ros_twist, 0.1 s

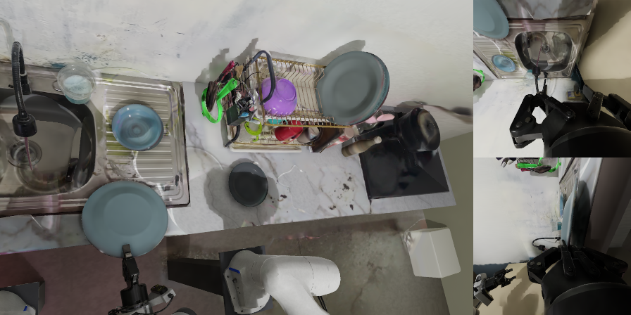R 137 53 60, 99 12 -3, -3 4 -100, 4. L 348 440 396, 49 0 -87, 1 100 1, 87. Camera 150 200 1100, 23 -47 -85, -12 -88 45

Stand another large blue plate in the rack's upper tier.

right_twist: {linear: {x: 0.078, y: -0.020, z: 0.146}, angular: {x: 0.12, y: 0.68, z: 0.00}}
right_gripper: {position: 0.000}
left_twist: {linear: {x: 0.000, y: 0.000, z: 0.000}, angular: {x: 0.00, y: 0.00, z: 0.00}}
left_gripper: {position: 0.087}
